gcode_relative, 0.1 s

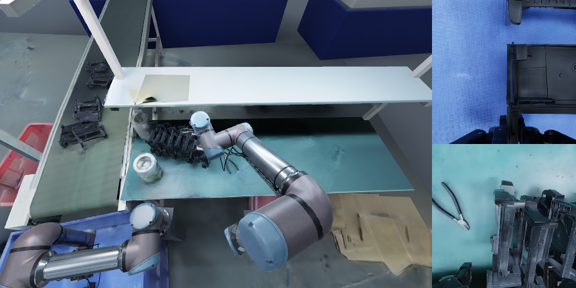R 407 29 214, 32 -4 -95, 10 99 0, 87. L -195 806 -432, 14 3 -99, -22 98 0, 15. Camera -127 -23 1032, 53 -1 -85, 3 -100 2

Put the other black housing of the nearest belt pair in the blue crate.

T1 G91 G1 X0.0 Y-0.6 Z-4.3 A0.0 B0.0 C0.0 S47.2
T2 G91 G1 X0.0 Y0.2 Z2.2 A0.0 B0.0 C0.0 S45.4
